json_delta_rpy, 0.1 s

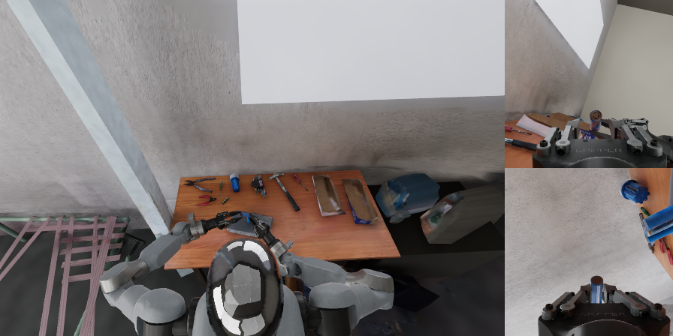R 485 -21 198, 81 58 11, -18 41 -90, 17. L 485 31 212, 21 -97 14, -94 -16 31, 40. Camera -115 -11 1256, 66 -3 -75, -5 -100 -1

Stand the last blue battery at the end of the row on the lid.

{"right": {"grip": 0.00}, "left": {"position": {"x": 0.5, "y": -1.8, "z": 0.3}, "grip": 0.28}}
